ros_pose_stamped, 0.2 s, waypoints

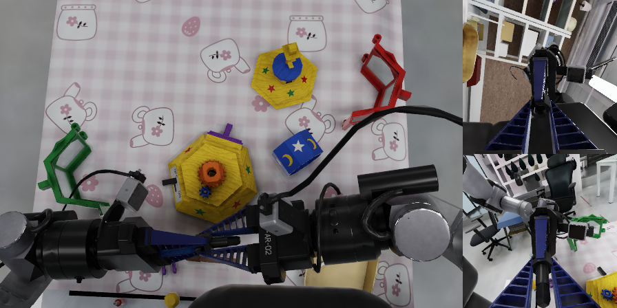R 195 53 216, -11 97 -20, 95 4 -30, 26. L 195 56 216, 11 -97 21, 28 23 93, 26. Camera 162 15 968, 21 1 -98, 3 -100 0
right_pose: {position: {x: 0.1948, y: 0.0528, z: 0.2163}, orientation: {x: -0.600, y: -0.490, z: -0.343, w: 0.531}}
right_gripper: {position: 0.0257}
left_pose: {position: {x: 0.1946, y: 0.0560, z: 0.2159}, orientation: {x: 0.616, y: 0.131, z: -0.078, w: 0.773}}
left_gripper: {position: 0.0256}

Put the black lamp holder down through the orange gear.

right_gripper: {position: 0.0394}
left_pose: {position: {x: 0.1944, y: 0.0570, z: 0.2159}, orientation: {x: 0.616, y: 0.131, z: -0.078, w: 0.773}}
left_gripper: {position: 0.0000}
